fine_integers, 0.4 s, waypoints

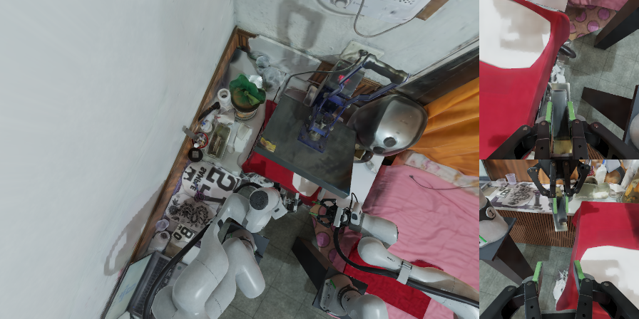R 350 86 189, -15 85 -51, 98 18 1, 50. L 330 257 175, 9 -36 -93, -96 -28 2, 25. Camera 377 489 1319, 3 2 -100, 41 -91 0
34962,8615,18926,-14246,-17053,-8163,5017,33045,25735,17533,22992,-17204,4235,2452

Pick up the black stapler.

34941,12222,20714,-14100,-16916,-8078,4949,33077,22182,19833,22179,-17578,4909,45
